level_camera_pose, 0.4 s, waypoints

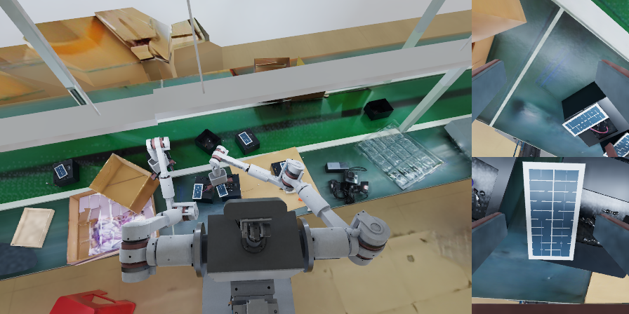R -105 1338 574, 3 100 1, 94 -4 34, 78. L -401 1246 615, -2 100 1, 70 1 72, 78. Camera 1423, -1 86 50, 100 2 0
R474835393503600501594496534078 L400811404498600501570501572078

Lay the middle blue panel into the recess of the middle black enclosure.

R474835394505600502594495534056
